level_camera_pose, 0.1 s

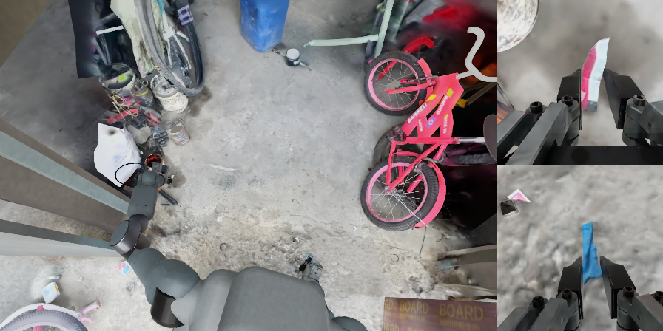R 304 1419 46, 18 88 44, 91 2 -40, 17. L -450 1408 486, 2 94 35, 99 2 -12, 20. Camera 1454, 0 93 38, 100 0 0
R576855262518588544591502460017 L387852372502594535599502488020

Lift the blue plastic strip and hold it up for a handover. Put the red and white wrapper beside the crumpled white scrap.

R576854262516588545593502463000 L389850371503593536599502486000
